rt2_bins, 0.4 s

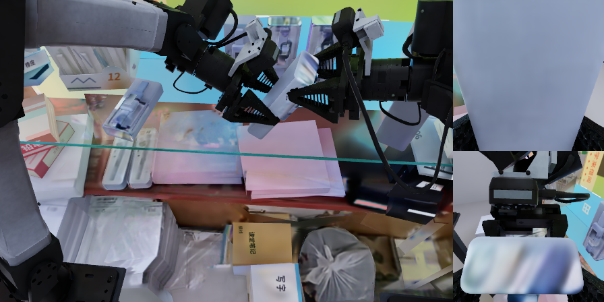R 292 -63 194, 21 95 -25, 97 -23 -6, 69. L 295 -30 136, -22 -87 -44, -97 21 7, 69. Camera -81 -4 539, 56 10 -82, 10 -99 -5

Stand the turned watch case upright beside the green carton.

0 128 128 128 128 128 129 118 127 128 128 128 128 127 0
